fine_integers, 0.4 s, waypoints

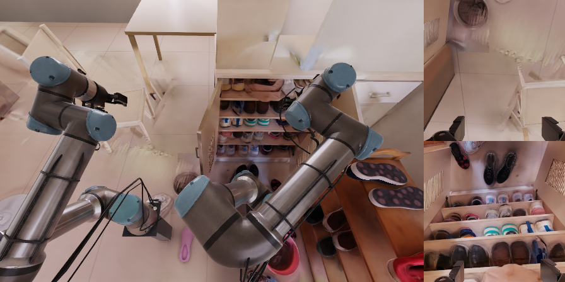R 369 -388 685, 49 -5 -87, 8 100 -1, 88. L 371 368 697, 50 -2 -87, -3 100 -3, 87. Camera -181 -34 1244, 56 -1 -83, 0 -100 1
36850,-38825,68459,1066,26275,-448,8760,37088,36823,69699,-448,26174,-359,8748

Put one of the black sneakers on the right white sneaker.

27822,-51720,65940,8232,24735,-3759,8760,37088,36823,69699,-448,26174,-359,8749
